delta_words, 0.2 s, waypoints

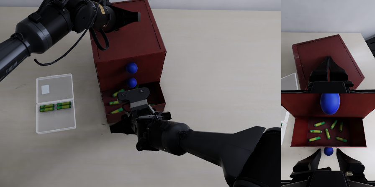R 27 680 267, -9 88 47, 97 -3 25, 46. L -33 493 466, 35 72 59, 93 -31 -18, 0. Camera 722, 5 89 46, 100 -5 0

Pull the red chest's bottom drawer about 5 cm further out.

R away 2 cw 1 tipleft 1 close 1 L left 2 down 3 near 1 tipaway 0
